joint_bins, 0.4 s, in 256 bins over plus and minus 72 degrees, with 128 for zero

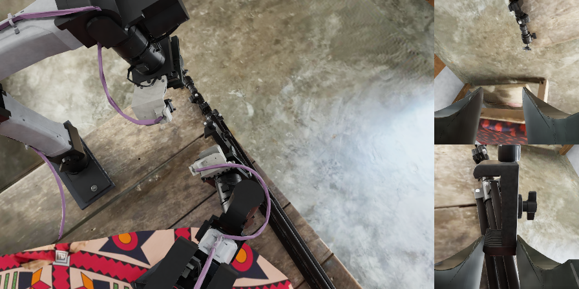R joints 20 95 20 56 -44 -37, 300 -4 100, 41 88 -23, 87 -30 39, 32. L joints -16 82 93 -83 5 103, 286 157 289, 27 -17 -95, -83 47 -32, 43. Camera 133 -187 893, 20 25 -95, 79 -62 0

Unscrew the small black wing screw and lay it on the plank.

130 133 123 139 130 80 0 118 138 128 129 133 131 127
